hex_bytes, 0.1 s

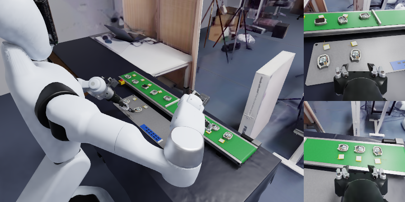R 272 727 790, 41 80 43, 72 0 -69, 65. L -134 814 1054, 57 78 27, 51 -7 -86, 65. Camera 854, 0 58 82, 100 -1 0

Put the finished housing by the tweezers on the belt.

7528EC7777E28118194278547DF80581F8108064A7
